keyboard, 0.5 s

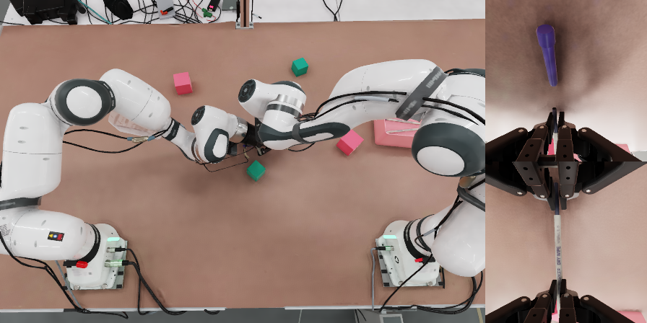R 204 954 465, 57 82 2, -4 0 100, 9. L 114 1023 464, 74 68 2, -3 0 100, 10. Camera 1040, -1 93 36, 100 1 0

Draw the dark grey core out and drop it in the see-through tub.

R> d4 r22 w1 x9 L> a17 r7 s1 x10
